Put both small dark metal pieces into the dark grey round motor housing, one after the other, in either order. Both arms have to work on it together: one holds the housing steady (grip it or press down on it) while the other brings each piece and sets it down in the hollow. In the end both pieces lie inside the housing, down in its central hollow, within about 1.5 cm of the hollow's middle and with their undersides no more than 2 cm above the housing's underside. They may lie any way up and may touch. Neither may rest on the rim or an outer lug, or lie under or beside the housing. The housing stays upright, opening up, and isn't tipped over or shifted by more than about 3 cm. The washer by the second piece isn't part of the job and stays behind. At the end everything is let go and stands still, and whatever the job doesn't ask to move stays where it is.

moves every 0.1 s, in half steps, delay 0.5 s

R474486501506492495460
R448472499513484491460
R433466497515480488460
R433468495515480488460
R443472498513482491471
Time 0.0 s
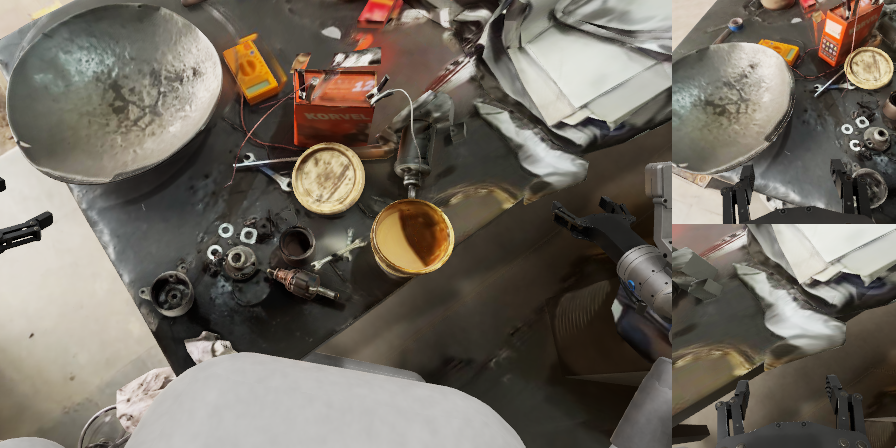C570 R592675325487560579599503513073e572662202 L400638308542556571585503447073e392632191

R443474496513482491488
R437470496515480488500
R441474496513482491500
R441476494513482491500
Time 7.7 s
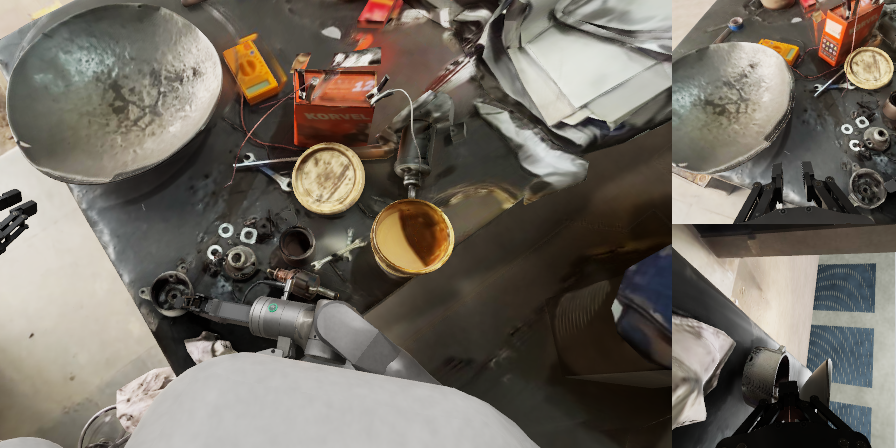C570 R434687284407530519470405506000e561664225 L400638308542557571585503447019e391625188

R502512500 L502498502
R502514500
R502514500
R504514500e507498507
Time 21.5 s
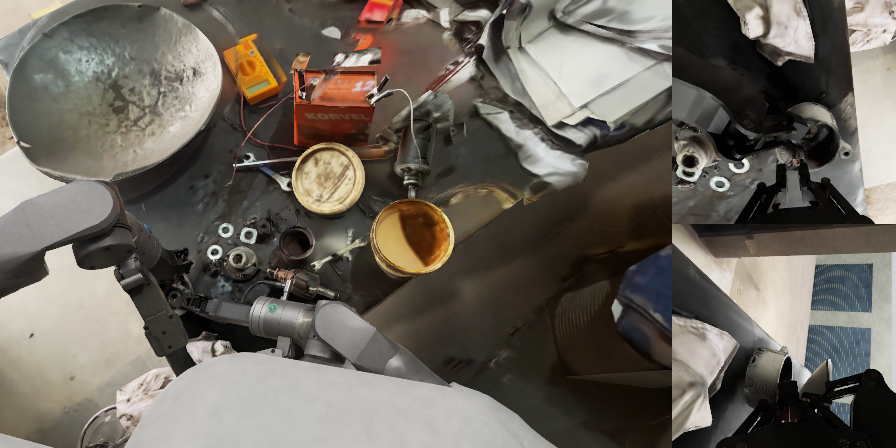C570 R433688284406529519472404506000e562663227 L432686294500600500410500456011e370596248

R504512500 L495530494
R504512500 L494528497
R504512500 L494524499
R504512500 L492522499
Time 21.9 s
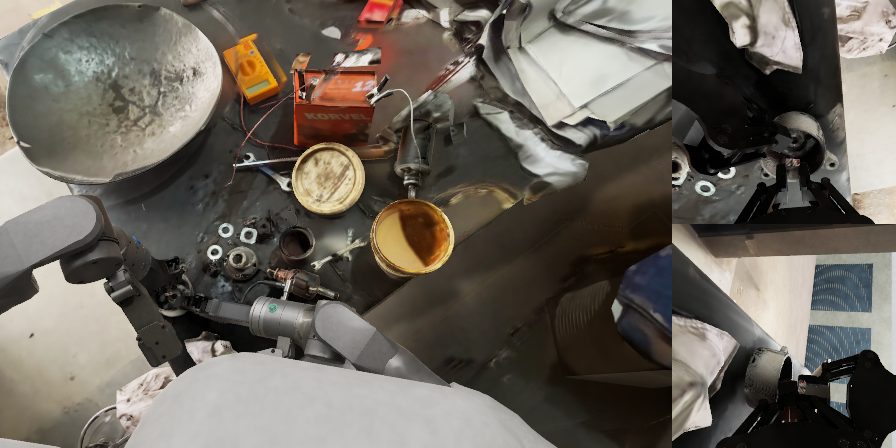C570 R433688284406529519472404506000e562663227 L430688291501600500412501453011e369599242

R504512500 L494514499500500502514
R504512500 L498506498498500502505
R504512500
R504512500
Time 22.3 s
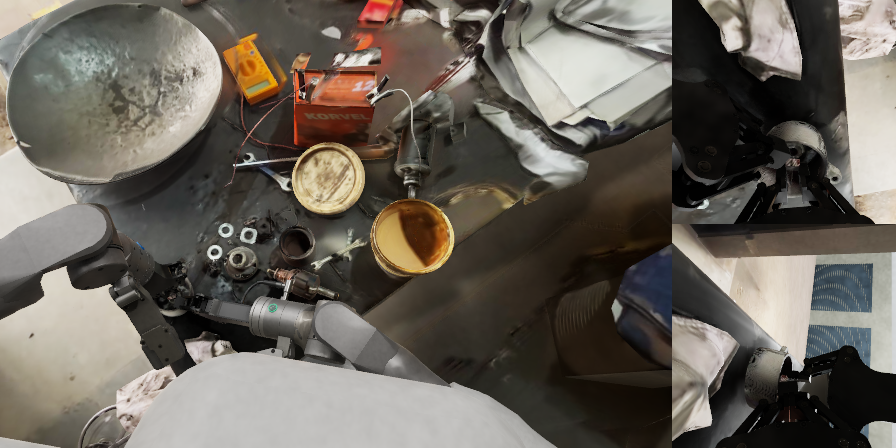C570 R433688284406529519472404506000e562663227 L429693291501600500412501453011e369598243

R504512500
R504512500
R504512500
R504512500 L500490498
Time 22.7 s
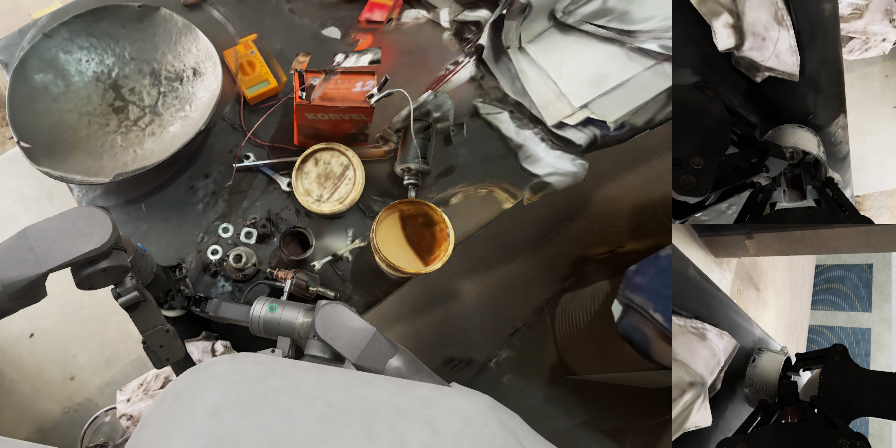C570 R433688284406529519472404506000e562663227 L429695291500600500412500453018e369598245

R504512500 L502476498
R504512500 L504458502
R504512500 L503450506
R504512500 L505450532504494498500
R504512500 L506454556504490498500
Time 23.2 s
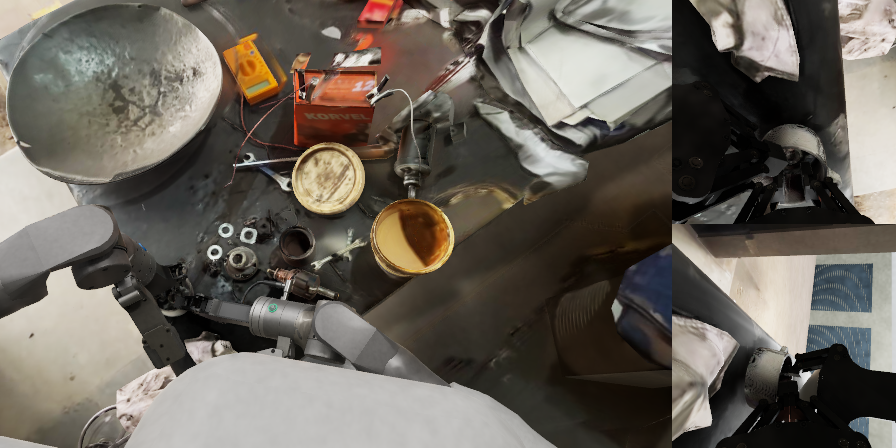C570 R433688284406529519472404506000e562663227 L429695290500600499412499453016e369598245

R504512500 L501456570504490502506
R504512500 L501456570502488502506
R504512500 L500472544502494502500
R504512500 L498488520
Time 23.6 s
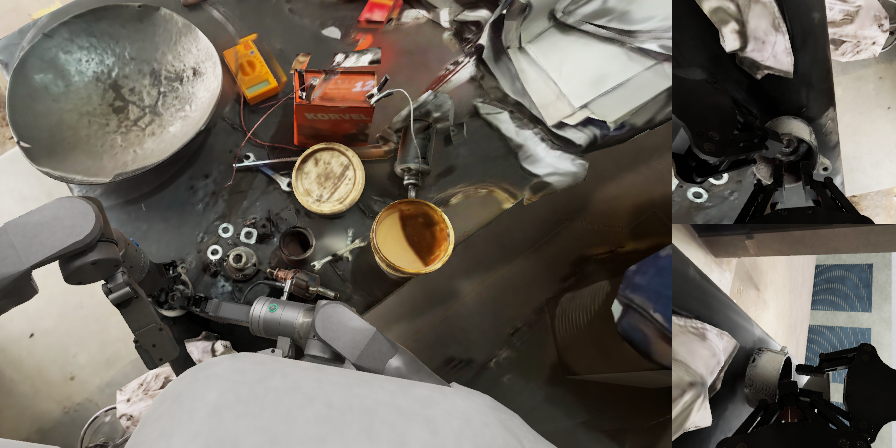C570 R433688284406529519472404506000e562663227 L429686291501600498413500451016e369598243

R504512500 L498498504
R504512500
R504512500
R504512500
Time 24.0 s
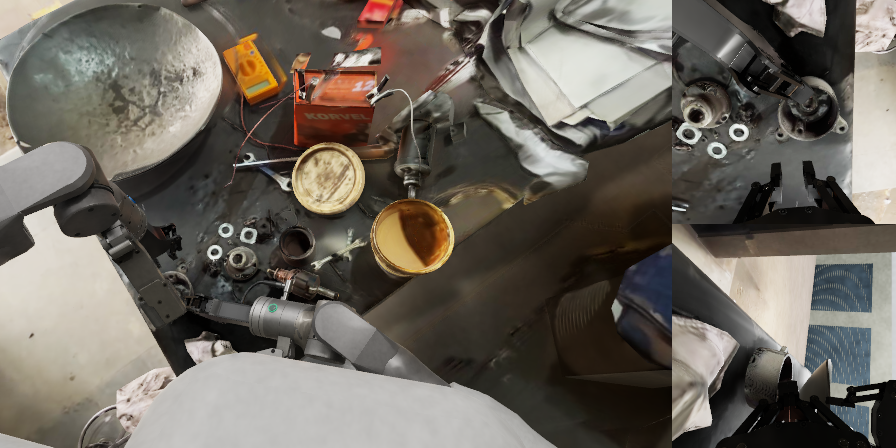C570 R433688284406529519472404506000e562663227 L430679302500600499416500445021e370594250

R504512500
R504512500
R504512500 L500510502
R504512500 L500522504
R504512500 L500530498
R504512500 L498530498
R504512500 L500532498
R504512500 L500532500
R504512500 L498524498
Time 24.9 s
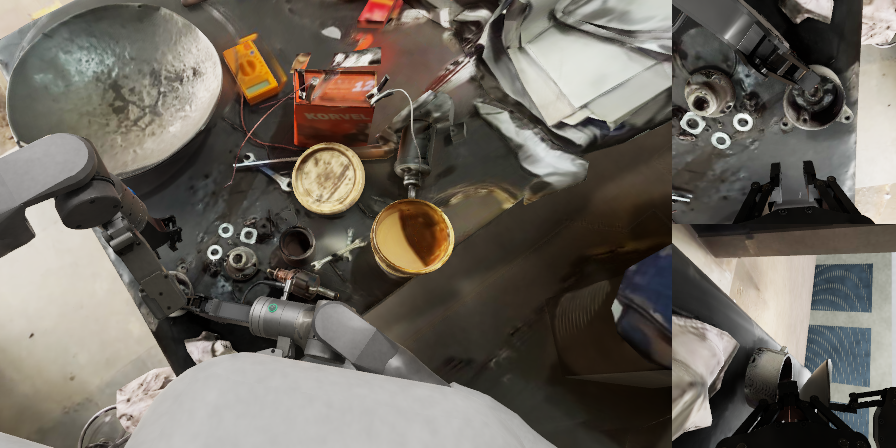C570 R433688284406529519472404506000e562663227 L430680303500600500416500446021e371593251

R504512500 L498524498500502500500
R504512500 L500530498
R504512500 L500534496
R504512500 L498524496e508486519
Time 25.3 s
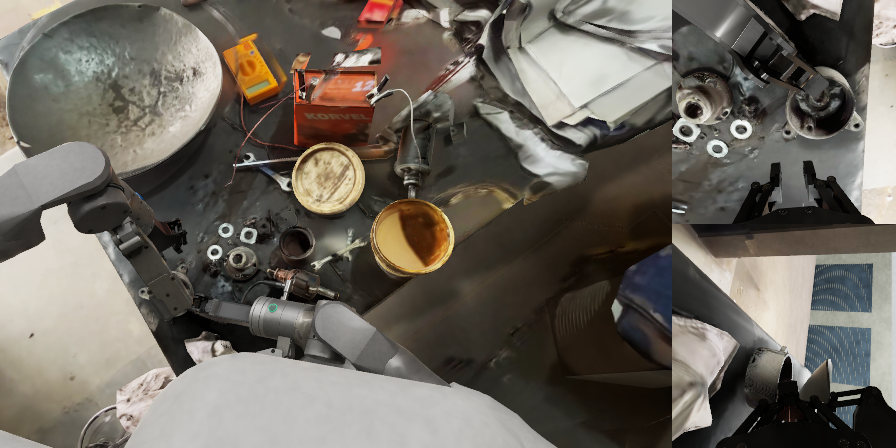C570 R433688284406529519472404506000e562663227 L430686304500600500416500446021e372592254

R504512500 L498522496e510484521
R504512500 L498524500
R504512500 L498518500
R504512500 L498514496
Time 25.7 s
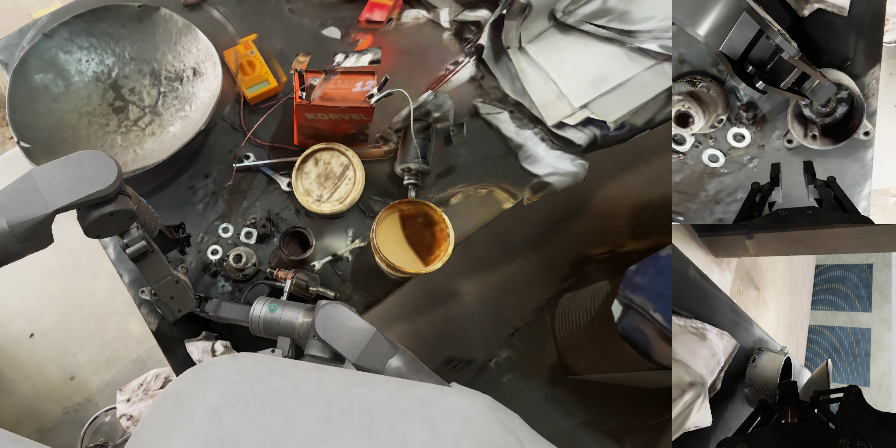C570 R433688284406529519472404506000e562663227 L430690305501600501415501447021e372592256

R504512500 L500514498
R504512500 L500514496
R506512499 L498512496
R504512500 L500512496
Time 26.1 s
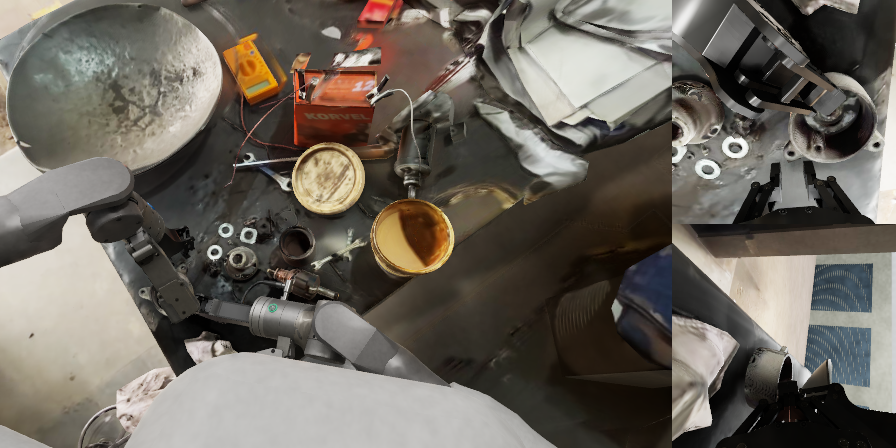C570 R433688284406529519472404506000e562663227 L430695305500600501415501447021e374589260

R504512500 L500512498
R504512500 L500508496498500500479
R504512500 L498504496498500500479
R504512500 L500502496498500500487
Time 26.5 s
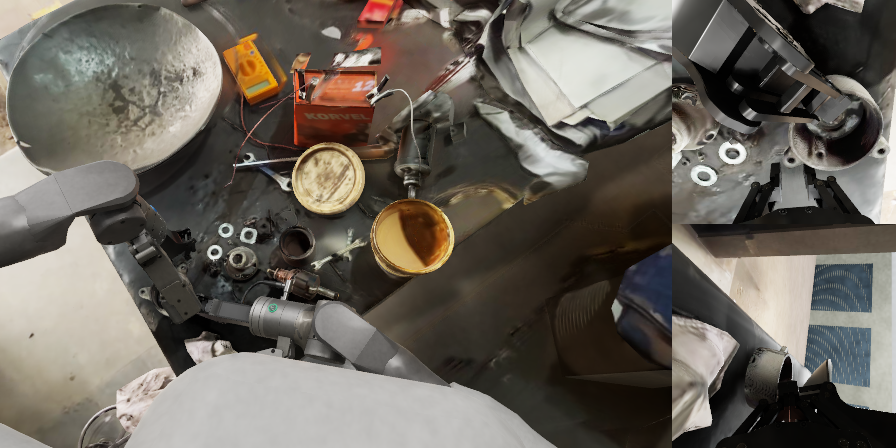C570 R433688284406529519472404506000e562663227 L430697305500600501415501447021e375589261

R504512500 L500502496500500500487
R504512500 L500502496500500500487
R504512500 L500490496
R504512500 L500478496
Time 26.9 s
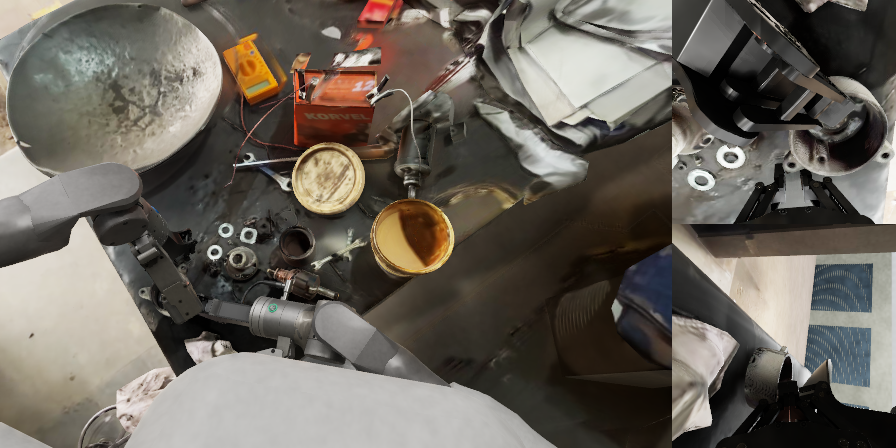C570 R433688284406529519472404506000e562663227 L430698305500600500415500447015e375589262

R504512500 L502448498
R504512500 L504422500
R504512500 L507446505
R504512500 L507480505
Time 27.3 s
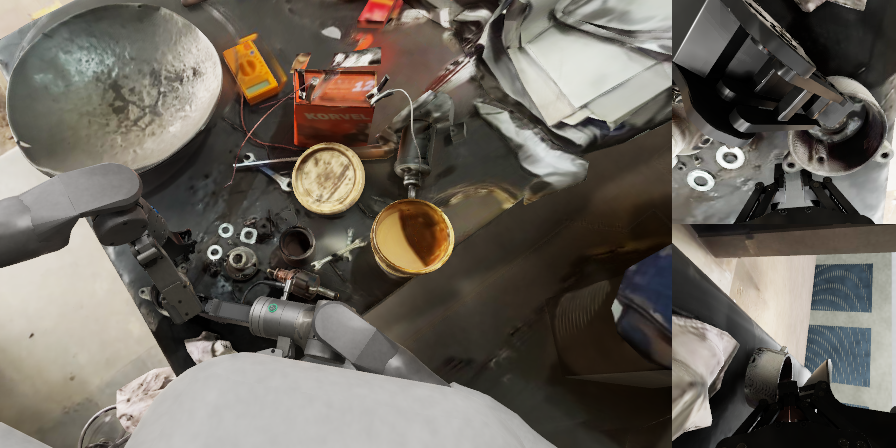C570 R433688284406529519472404506000e562663227 L430698305500600500415500447015e375589262

R504512500
R504512500
R506512499
R504512500
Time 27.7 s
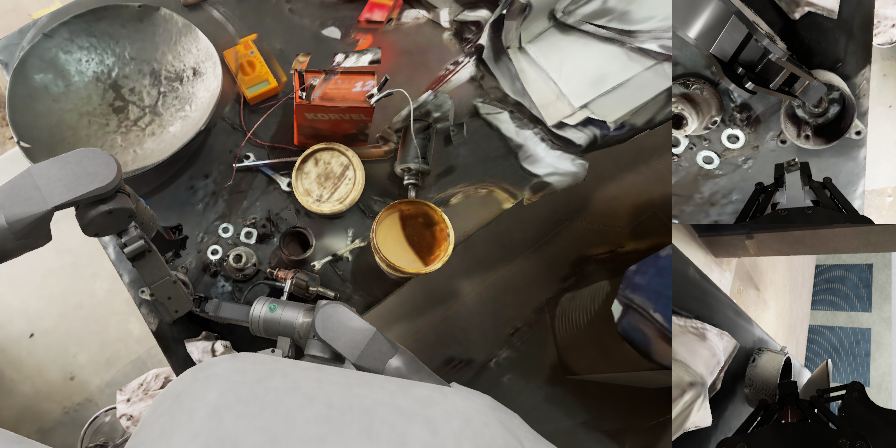C570 R433688284406529519472404506000e562663227 L430687304500600500415500447015e372590256

R504512500
R504512500
R504512500
R504512500 L501500488500506500490
R504512500 L500500476500512500490
R504512500 L499500474500512500490
R504512500 L499500474500512500490
R504512500 L499500472500514500490
R504512500 L501500474498512500490
R504512500 L501500474500512500490
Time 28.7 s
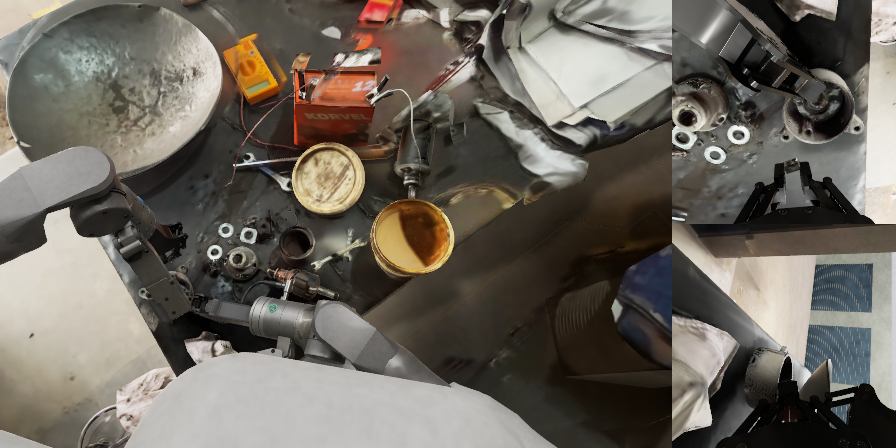C570 R433688284406529519472404506000e562663227 L430686303500600500414500449015e372592254

R504512500 L499500472500514500490
R504512500 L501502472500512498490
R504512500 L500510480500510500490
R504512500 L500520480500508500490
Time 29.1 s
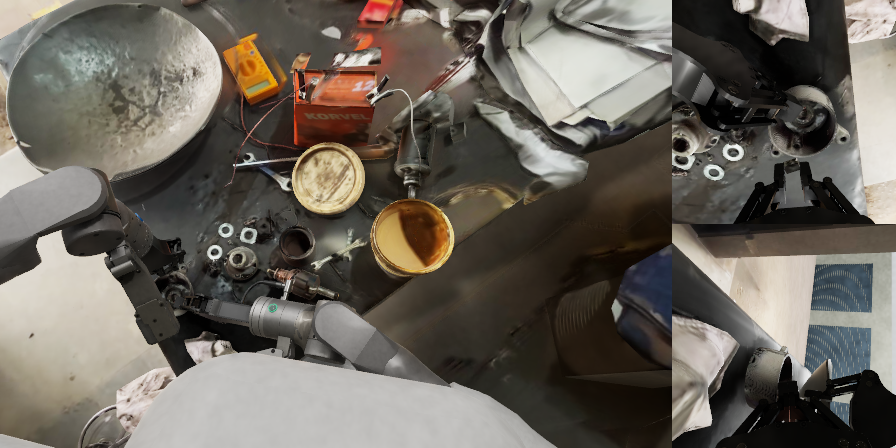C570 R433688284406529519472404506000e562663227 L430686297500600500409500458015e370596247

R504512500 L501528486
R504512500 L501530490
R504512500 L496528498
R504512500 L496526500
